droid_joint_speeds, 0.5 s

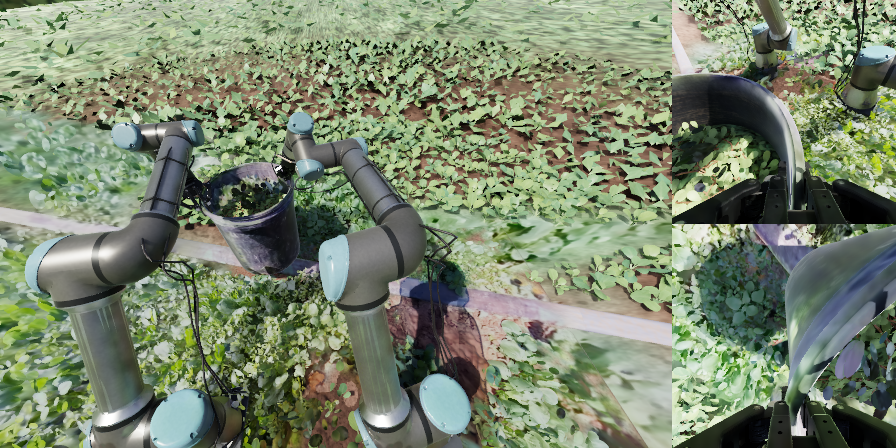R joints 106 -56 56 -117 -78 -12, 756 106 433, 37 32 -87, -53 84 8, 13. L joints 95 -54 43 -42 -116 -24, 568 367 441, -50 -49 -71, -64 77 -7, 16. Camera -105 -69 1054, 69 -1 -73, -5 -100 -3

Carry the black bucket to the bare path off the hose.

[-0.34, -0.41, 0.44, 0.19, 0.01, -0.18, 1.00, -0.39, -0.20, 0.30, -0.20, -0.11, -0.19, 0.99]
